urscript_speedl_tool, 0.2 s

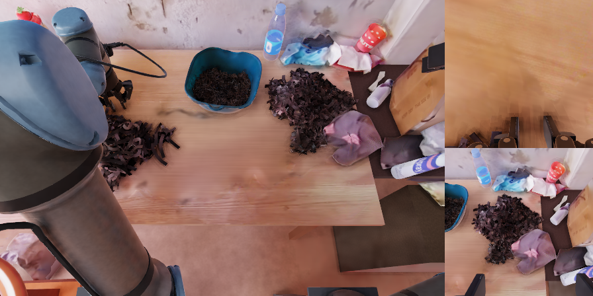R 338 320 287, -1 86 51, 100 0 1, 88. L -320 739 499, 1 100 0, 95 -1 31, 28. Camera 753, 0 90 43, 100 0 0

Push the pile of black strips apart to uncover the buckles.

speedl(in_tool([0.000, 0.000, 0.000, 0.00, 0.00, 0.00]), a=5) # right
rq_move(0) # right
speedl(in_tool([-0.121, 0.002, -0.021, 0.00, 0.00, 0.00]), a=5) # left
rq_move(174) # left
